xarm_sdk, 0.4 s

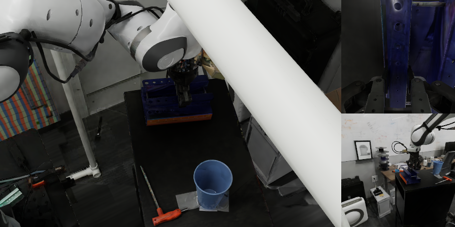R 588 105 84, 0 0 -100, 29 96 0, 27. Camera 244 -507 1035, 26 51 -82, 89 -45 0
arm.set_servo_cartesian([588.0, 105.0, 84.1, 179.9, 0.1, 163.3])
arm.set_gripper_position(258)

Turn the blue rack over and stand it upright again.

arm.set_servo_cartesian([582.5, 109.9, 74.4, 180.0, -0.1, 163.7])
arm.set_gripper_position(4)
